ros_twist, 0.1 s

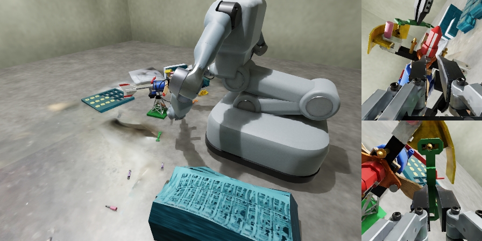R 417 -98 302, 90 39 -18, 40 -62 68, 10. L 335 48 266, 54 -84 3, -42 -30 -86, 14. Camera -277 1069 770, 41 -73 -54, -87 -49 1

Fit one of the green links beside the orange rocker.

right_twist: {linear: {x: 0.011, y: 0.005, z: -0.001}, angular: {x: 0.00, y: 0.00, z: 0.00}}
right_gripper: {position: 0.000}
left_twist: {linear: {x: 0.000, y: 0.000, z: 0.000}, angular: {x: 0.00, y: 0.00, z: 0.00}}
left_gripper: {position: 0.014}
